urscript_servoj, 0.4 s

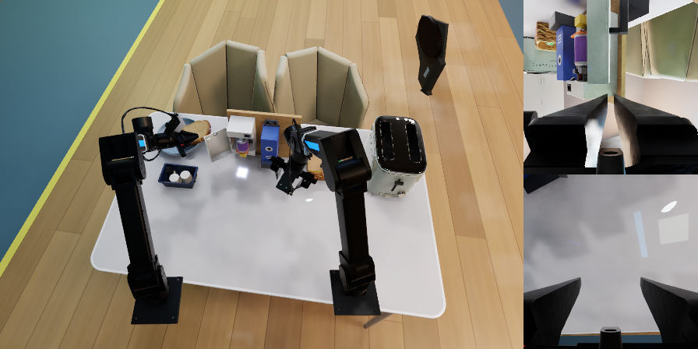R joints 19 120 79 -43 -14 -134, 366 -119 165, -3 23 -97, -51 -84 -19, 69. L joints 12 143 95 -2 66 47, 547 208 221, 42 -84 -35, 89 45 -1, 7. Camera -191 -28 1101, 54 0 -84, -4 -100 -3
servoj([0.3302, 2.0985, 1.3743, -0.7490, -0.2493, -2.3314]) # right
rq_move(44) # right
servoj([0.2085, 2.4999, 1.6612, -0.0331, 1.1517, 0.8222]) # left
rq_move(235) # left

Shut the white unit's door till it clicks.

rq_move(42) # right
servoj([0.2114, 2.6978, 1.8394, 0.0047, 1.2600, 0.8417]) # left
rq_move(255) # left
